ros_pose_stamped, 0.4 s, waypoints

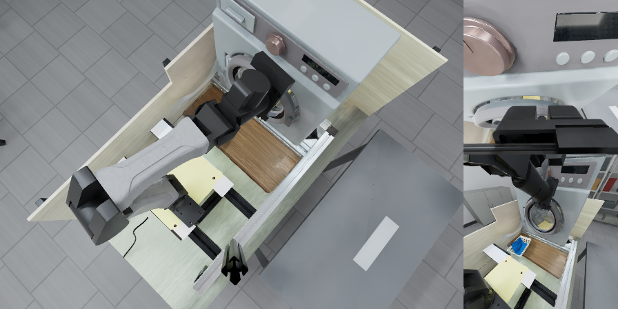R 372 -42 297, 88 -6 -48, -8 -100 -1, 0. Camera 87 -161 928, 16 14 -98, 67 -74 0
pose: {position: {x: 0.3723, y: -0.0416, z: 0.2971}, orientation: {x: 0.859, y: -0.036, z: 0.511, w: 0.015}}
gripper: {position: 0.0000}

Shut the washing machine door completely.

pose: {position: {x: 0.3683, y: -0.0368, z: 0.3139}, orientation: {x: 0.852, y: -0.040, z: 0.522, w: 0.018}}
gripper: {position: 0.0210}
